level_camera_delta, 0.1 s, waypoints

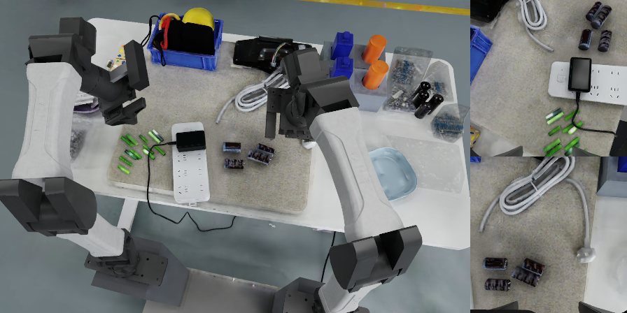R 120 691 366, -5 91 40, 100 7 -3, 74. L -240 679 433, 49 85 21, 23 10 -97, 60. Camera 873, 0 91 42, 100 0 0

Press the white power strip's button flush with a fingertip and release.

R500500500500501500500 L486496492502499504513
